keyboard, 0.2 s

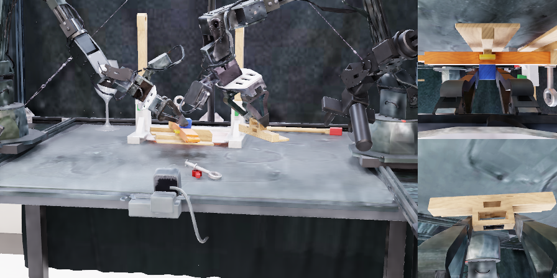R 99 200 1232, 44 87 22, -43 -1 90, 41. L -61 237 1443, 84 51 20, -23 -1 97, 24. Camera 321, 0 19 98, 100 -1 0

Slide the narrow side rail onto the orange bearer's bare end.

R> a13 r7 w7 i1 q8 x41 L> x24
